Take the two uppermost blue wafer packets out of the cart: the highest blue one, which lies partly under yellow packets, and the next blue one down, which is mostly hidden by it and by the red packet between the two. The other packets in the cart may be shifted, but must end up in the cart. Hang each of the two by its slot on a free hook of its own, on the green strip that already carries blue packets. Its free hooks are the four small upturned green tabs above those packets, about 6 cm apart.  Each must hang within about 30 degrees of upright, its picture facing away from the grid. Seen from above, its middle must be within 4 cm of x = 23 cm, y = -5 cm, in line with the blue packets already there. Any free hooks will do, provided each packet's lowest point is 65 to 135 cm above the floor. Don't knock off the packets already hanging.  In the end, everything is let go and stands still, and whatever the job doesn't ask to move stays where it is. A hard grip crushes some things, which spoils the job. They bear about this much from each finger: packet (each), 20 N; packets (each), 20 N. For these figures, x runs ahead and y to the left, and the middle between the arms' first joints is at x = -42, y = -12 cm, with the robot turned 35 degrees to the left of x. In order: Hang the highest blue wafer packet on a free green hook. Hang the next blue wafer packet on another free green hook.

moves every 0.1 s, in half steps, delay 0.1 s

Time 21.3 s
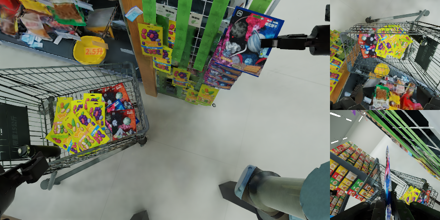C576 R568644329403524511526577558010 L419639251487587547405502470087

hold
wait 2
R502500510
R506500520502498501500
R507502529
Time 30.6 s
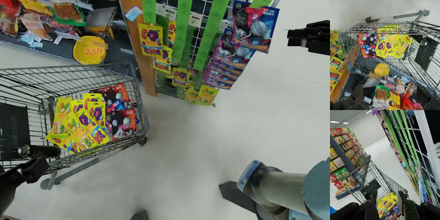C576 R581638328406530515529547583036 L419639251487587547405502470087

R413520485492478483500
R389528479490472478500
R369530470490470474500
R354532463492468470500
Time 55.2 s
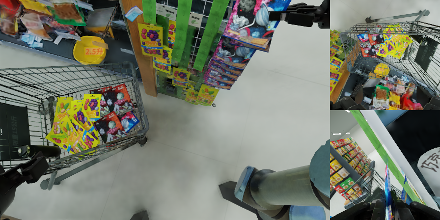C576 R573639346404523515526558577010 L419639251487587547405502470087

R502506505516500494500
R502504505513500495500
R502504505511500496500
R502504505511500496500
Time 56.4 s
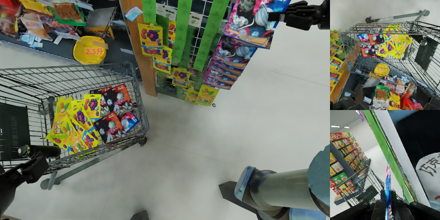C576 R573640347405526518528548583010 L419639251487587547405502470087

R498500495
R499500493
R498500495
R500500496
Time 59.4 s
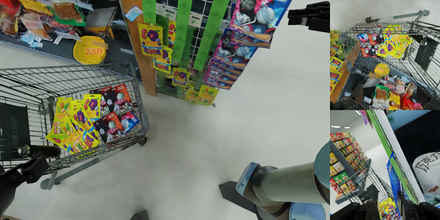C576 R585636342405526517528548583033 L419639251487587547405502470087

R500476476
R499474478
R500476480
R498478479
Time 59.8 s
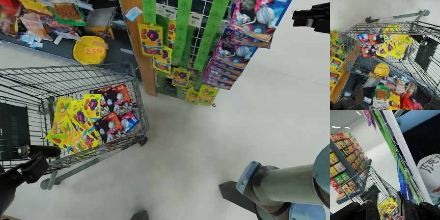C576 R585631338405526517528548583033 L419639251487587547405502470087

R499478478
R497476477
R497474477
R496474479
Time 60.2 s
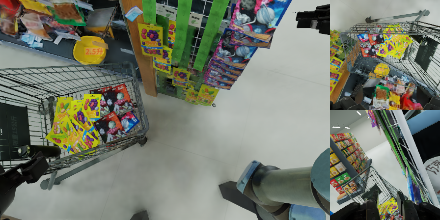C576 R584627334405526517528548583033 L419639251487587547405502470087

R498484486
R499492493
hold
hold
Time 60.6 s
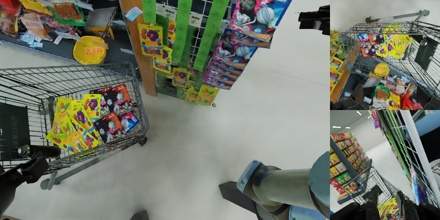C576 R584625333405526517528548583033 L419639251487587547405502470087

hold
hold
hold
hold
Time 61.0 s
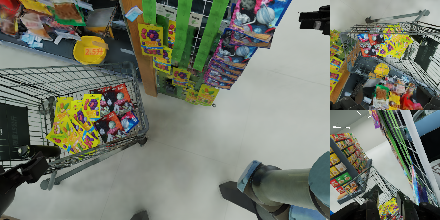C576 R584625332405526517528548583033 L419639251487587547405502470087

hold
hold
hold
hold
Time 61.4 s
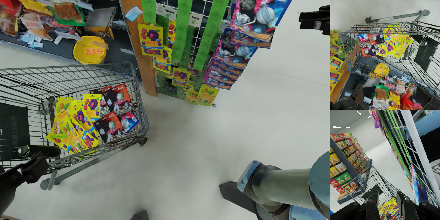C576 R584625332405526517528548583033 L419639251487587547405502470087

hold
hold
hold
hold
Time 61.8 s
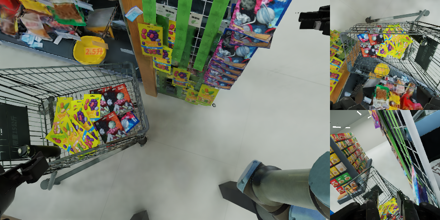C576 R584625332405526517528548583033 L419639251487587547405502470087

done
